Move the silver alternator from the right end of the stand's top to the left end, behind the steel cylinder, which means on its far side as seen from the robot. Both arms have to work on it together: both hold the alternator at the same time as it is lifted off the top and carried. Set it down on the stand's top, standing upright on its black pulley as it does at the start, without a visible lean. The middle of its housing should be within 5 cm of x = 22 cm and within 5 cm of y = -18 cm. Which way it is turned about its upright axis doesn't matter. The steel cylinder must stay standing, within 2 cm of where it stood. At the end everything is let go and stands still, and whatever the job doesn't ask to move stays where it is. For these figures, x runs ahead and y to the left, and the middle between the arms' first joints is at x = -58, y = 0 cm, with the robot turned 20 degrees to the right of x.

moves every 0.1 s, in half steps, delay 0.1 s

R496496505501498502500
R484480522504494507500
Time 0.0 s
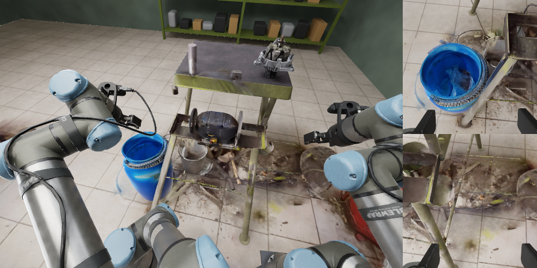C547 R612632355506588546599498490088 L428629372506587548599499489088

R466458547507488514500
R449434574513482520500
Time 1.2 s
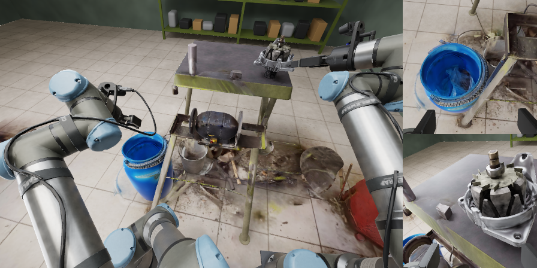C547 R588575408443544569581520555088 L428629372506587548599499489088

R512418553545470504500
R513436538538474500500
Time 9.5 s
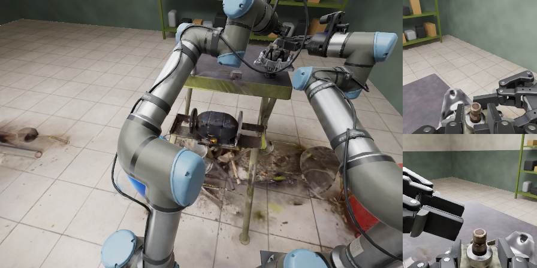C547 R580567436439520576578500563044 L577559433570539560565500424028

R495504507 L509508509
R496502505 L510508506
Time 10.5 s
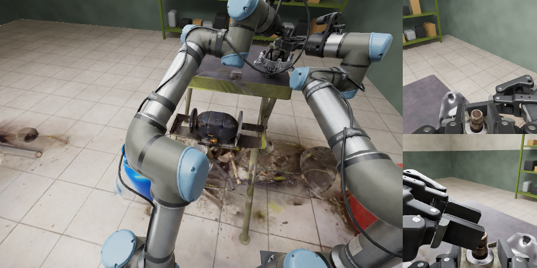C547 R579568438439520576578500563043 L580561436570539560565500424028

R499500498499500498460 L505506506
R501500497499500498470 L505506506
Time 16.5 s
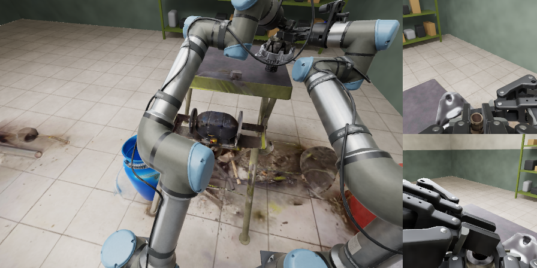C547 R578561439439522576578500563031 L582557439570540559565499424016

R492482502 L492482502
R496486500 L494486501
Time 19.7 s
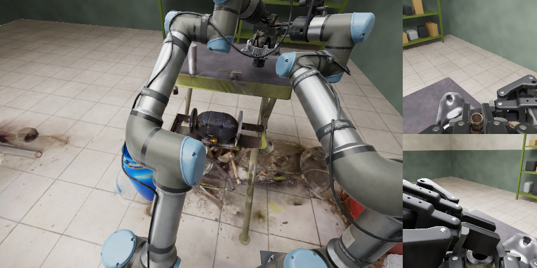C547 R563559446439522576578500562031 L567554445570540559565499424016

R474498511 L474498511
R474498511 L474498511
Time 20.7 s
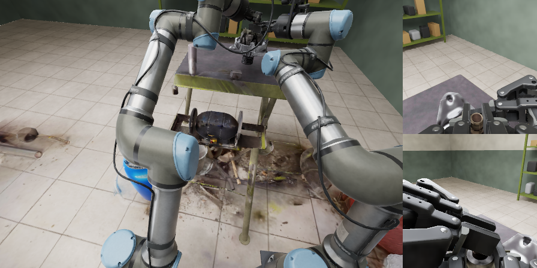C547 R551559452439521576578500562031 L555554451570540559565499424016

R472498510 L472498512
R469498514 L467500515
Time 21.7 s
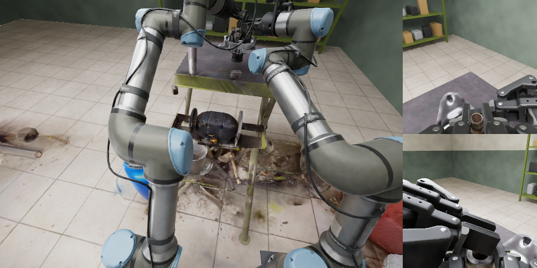C547 R540559457439521576578500562031 L544554457570539559565499424016

R473498509 L474500511
R474500511 L474500511
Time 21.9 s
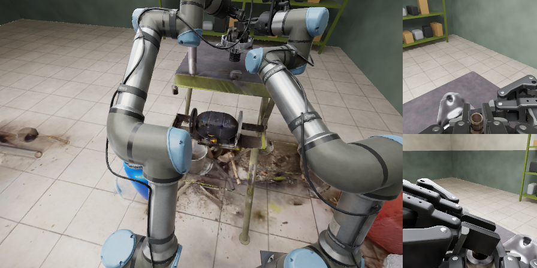C547 R537559458439521576578500562031 L541554458570539559565499424016

R472498512 L472500512
R469500514 L469500514
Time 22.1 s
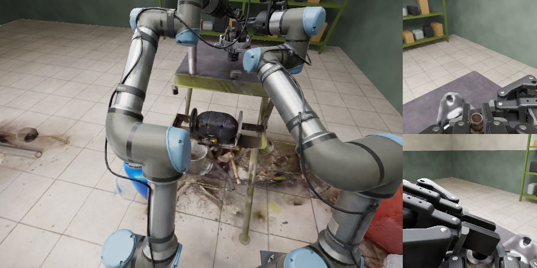C547 R535559459439521576578500562031 L539554459570539559565499424016

R473498509 L474500511
R476498510 L476500510
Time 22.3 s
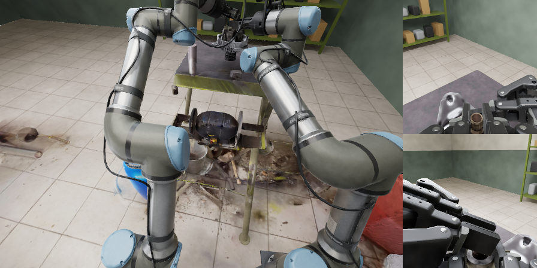C547 R533559460439521576578500563031 L537554460570539559565500424016

R472500512 L473500514
R469500514 L470500516
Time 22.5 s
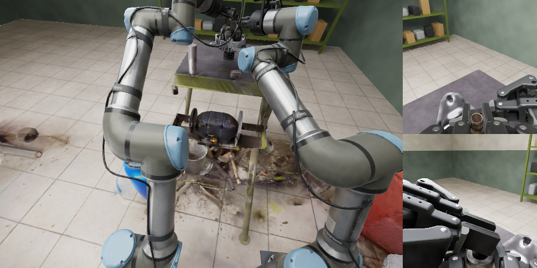C547 R530559461439521576578500563031 L534554461570539559565500424016

R474500511 L475502513
R474502511 L475502513
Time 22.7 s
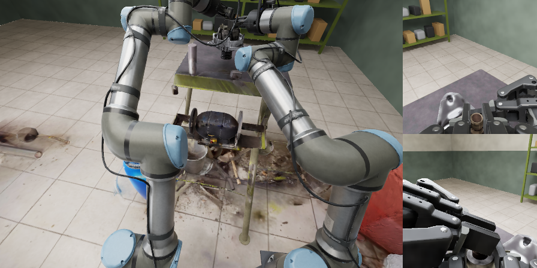C547 R528558462439521576578500562031 L532554462570539559565500424016

R472502512 L473502514
R469500514 L470502516
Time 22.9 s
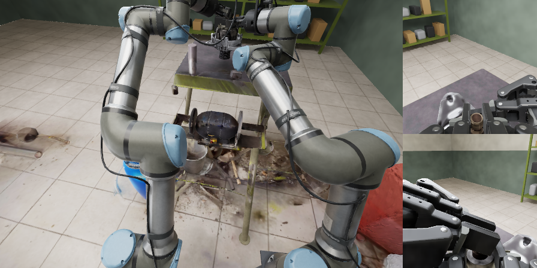C547 R526558463439521576578500562031 L530554463570539559565500424016

R475502513 L475504513
R475502513 L475502513
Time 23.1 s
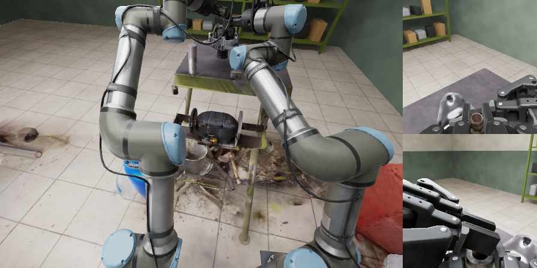C547 R523558465439521576578500563031 L527554464570539559565500424016

R473502514 L475502513
R470502516 L470502516
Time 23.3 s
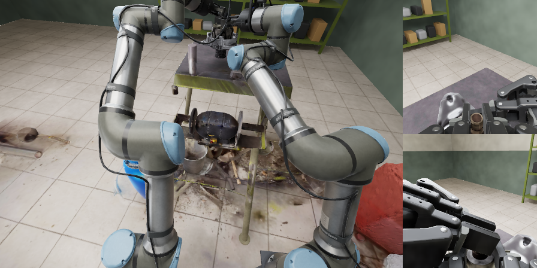C547 R521558466439521576578500563031 L525554465570539559565500424016

R477502512 L478504514
R477502512 L478502514
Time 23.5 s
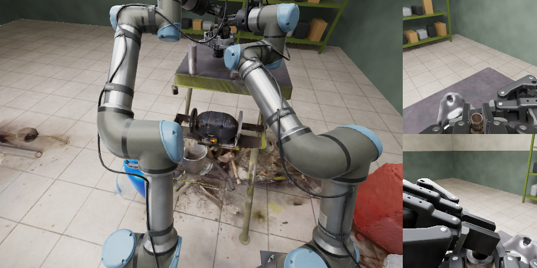C547 R518558467439521576578500563031 L522554466570539559565500424016

R475502513 L475502513
R467500515 L468502517
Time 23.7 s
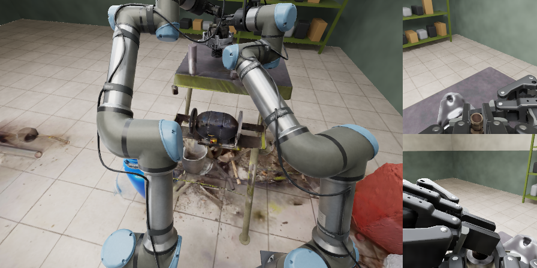C547 R517558468439521576578500563031 L520554467570539559565500424016

R474502511 L475504513
R475502513 L476504515
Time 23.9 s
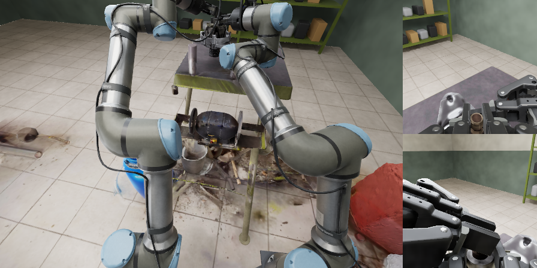C547 R514558469439521576578500563031 L518554469570539559565500424016

R474504511 L475504513
R470504516 L470506516
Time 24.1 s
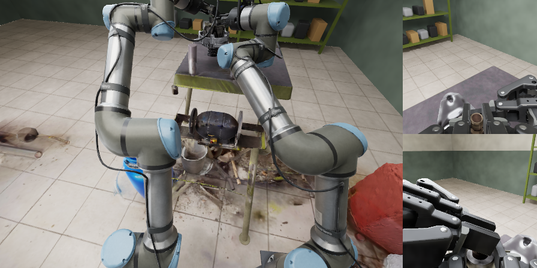C547 R512558470439521576578500563031 L516554470570539559565500424016

R474504511 L475504513
R477506512 L478508514
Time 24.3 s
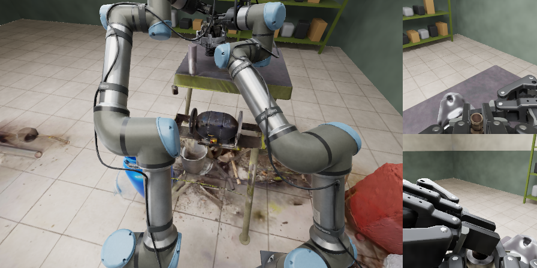C547 R509559471439521576578500563031 L513554471570539559565500424016

R481508510 L481508512
R484508508 L485508510
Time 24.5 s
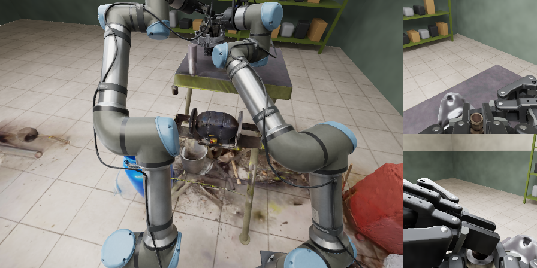C547 R507559472439521576578500563031 L511554472570539559565500424016

R485508506 L486510507
R485512506 L486514507
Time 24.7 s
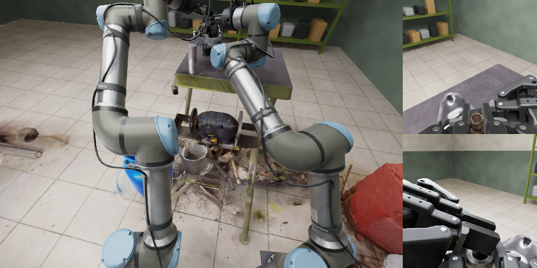C547 R506560473439521576578500562031 L510555472570539559565500424016

R487510505 L488512506
R490506503 L491508505
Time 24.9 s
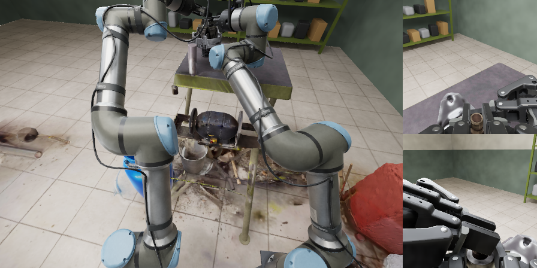C547 R505561474439522576578500562031 L509557473570540559565499424016

R490508503 L491508505
R492508502 L493510504
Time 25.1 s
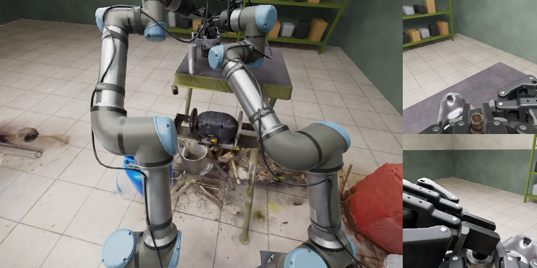C547 R504562474439522576578500562031 L508557473570540559565499424016

R494510501 L495510503
R494510501 L494510501
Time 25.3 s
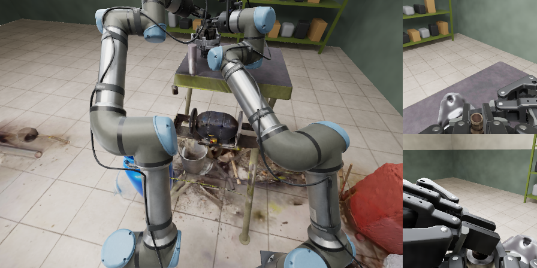C547 R504563474439522576578500562031 L508558474570540559565499424016

R494508501 L494510501
R495504498 L497506499
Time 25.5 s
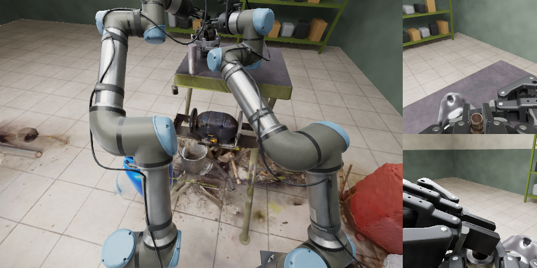C547 R503564475439522576578500562031 L507559474570540559565499424016

R497506499 L499506498
R497508499 L500508500
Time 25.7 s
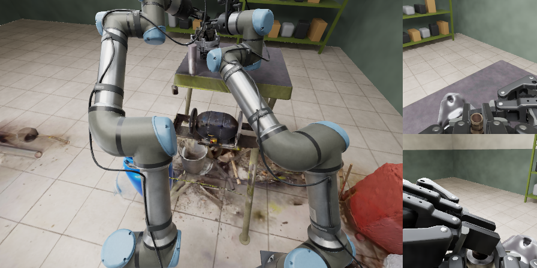C547 R503565475439522576578500563031 L507560474570540559565499424016

R498504496 L499506498
R498504496 L501504497
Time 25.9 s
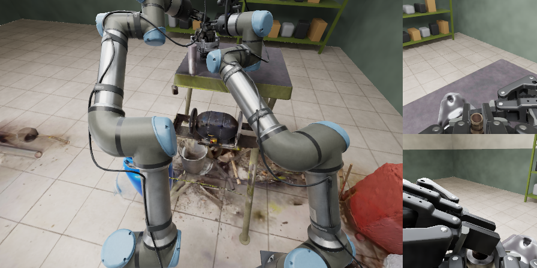C547 R503566475439522576578500562031 L507561474570540559565499424016

R498504496 L501504497
hold
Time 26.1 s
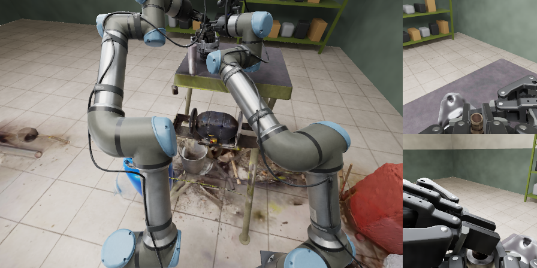C547 R503566475439522576578500562031 L507562474570540559565499424016

R499500498 L499502498
R499500498 L499502498
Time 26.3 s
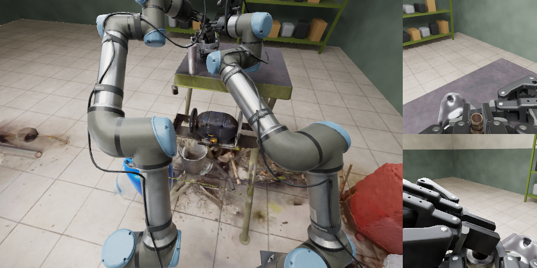C547 R503567475439522576578500562031 L507562474570540559565499424016

R499502498 L501504497
R501500497
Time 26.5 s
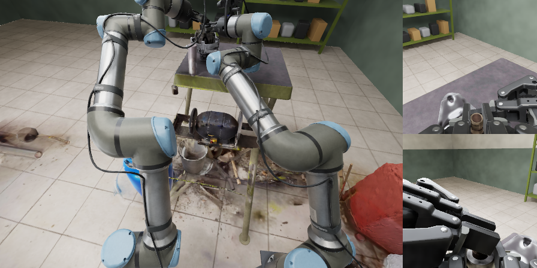C547 R503567475439522576578500562031 L506562474570540559565499424016

R501500497 L501502497
R501500497 L501502497
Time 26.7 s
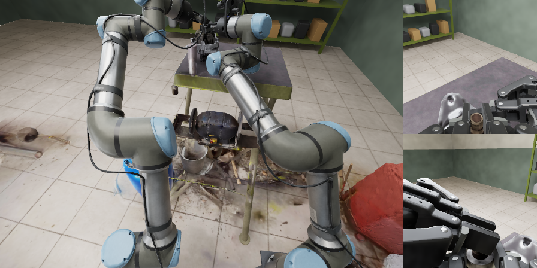C547 R503568475439522576578500563031 L506563474570540559565499424016

R501502497 L501504497
hold
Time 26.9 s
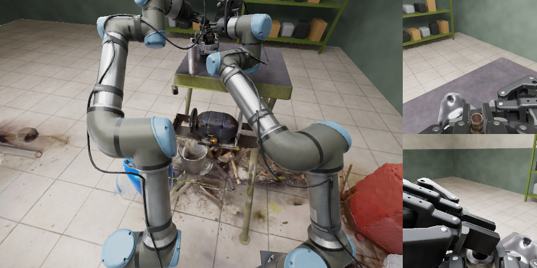C547 R503568475439522576578500563031 L506563474570540559565499424016

R501500497 L501502497
R501500497 L502502499
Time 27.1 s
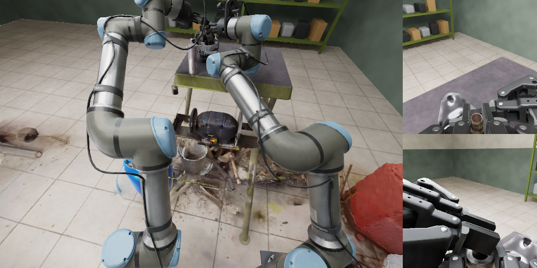C547 R503568475439522576578500563031 L506564474570540559565499424016

R501502497 L502504499
R499504498 L502504499
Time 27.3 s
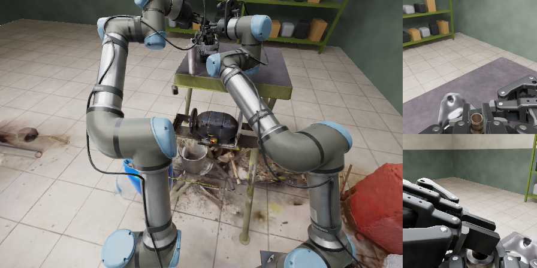C547 R503568475439521576578500563031 L507564474570539559565500424016

L500504500
L500504500
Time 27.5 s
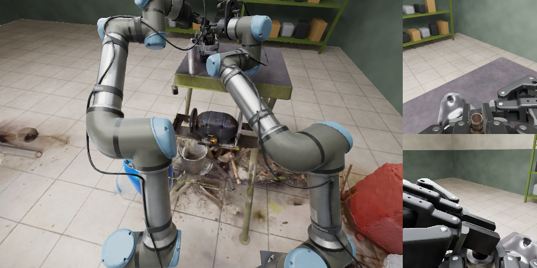C547 R503568475439521576578500562031 L507564474570539559565500424016

L500504500
L500504500
L500504500
L500504500
L500504500
L500504500
L501504502
L501504502
L501504502
L501504502
L501504502
R500500500 L500502500
R498498501 L500498500
L500496500500500500514
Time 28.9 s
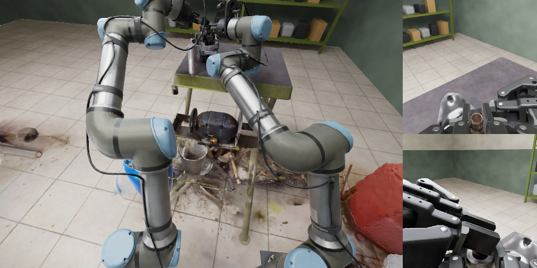C547 R503568474439521576578500562031 L507564474570539559565500424016

R498498501 L500494500500500500513
R500500500500500500518 L497492499500500500518
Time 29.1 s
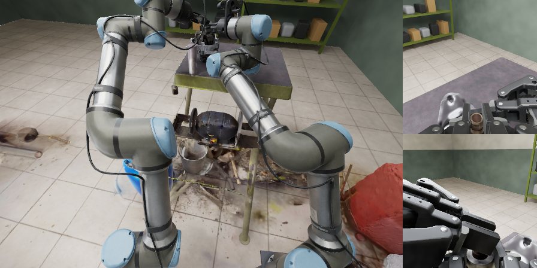C547 R503568474439521576578500563031 L506563474570539560565500424019

R500494500501500502518 L496494497500500500511
R504492495501500502518 L493498495497500499505
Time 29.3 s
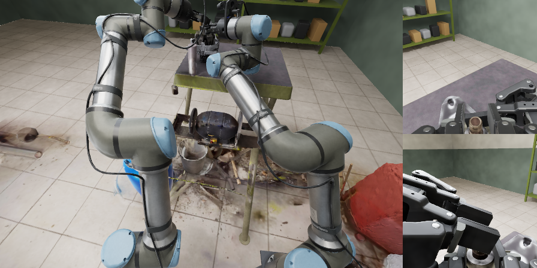C547 R503568474439521576578500563034 L506561473570539560565501424031

R507496492500500500511 L489498492
R510502485 L484494486
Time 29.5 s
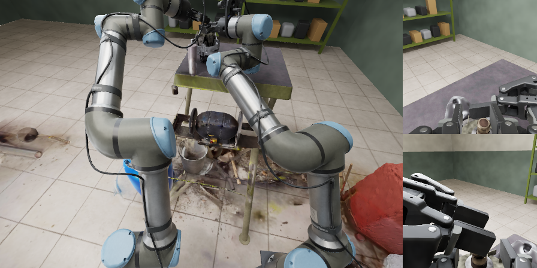C547 R503567474439520577578500562048 L506561473570539560565501424034

R513500482 L482492482
R516500483 L482494482
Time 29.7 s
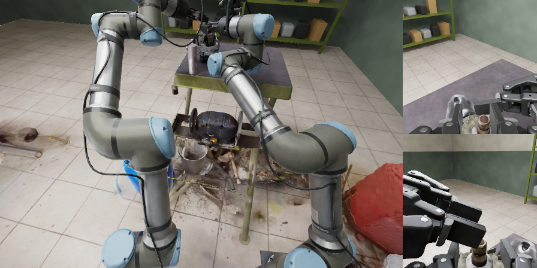C547 R504566472439520577578500562049 L503559472570539560565500424034

R518500482497500499516 L482496482498500501531
R517500480497500499516 L482496482498500501531
